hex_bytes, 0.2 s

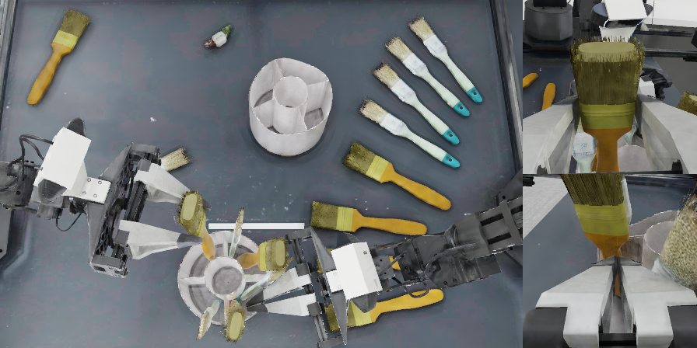R -6 710 29, -96 13 -26, -26 0 96, 0. L -81 610 118, 98 7 -20, -19 -17 -97, 37. Camera 822, 0 96 28, 100 0 0

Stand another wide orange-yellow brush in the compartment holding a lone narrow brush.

800800800800800800FFF7677D782E800800800FFF
